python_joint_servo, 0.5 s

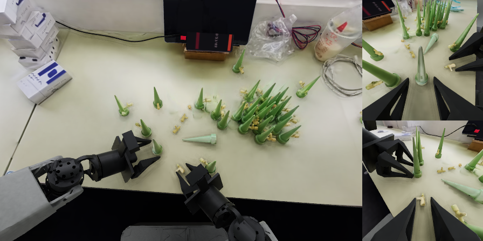R joints 31 -16 18 111 4 -13 16, 352 -41 17, 69 55 -46, 62 -78 0, 32. L joints 6 49 -53 -104 28 8 13, 410 49 23, 40 -77 -50, -89 -46 0, 52. Camera 263 -30 530, 43 -1 -91, -1 -100 0
right.servo_j([0.545, -0.283, 0.323, 1.942, 0.070, -0.224, 0.278])
right.gripper.move(0.032)
left.servo_j([0.101, 0.859, -0.930, -1.821, 0.484, 0.137, 0.219])
left.gripper.move(0.052)

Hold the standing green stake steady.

right.servo_j([0.539, -0.279, 0.326, 1.927, 0.072, -0.214, 0.277])
left.servo_j([0.120, 0.822, -0.943, -1.787, 0.470, 0.136, 0.226])
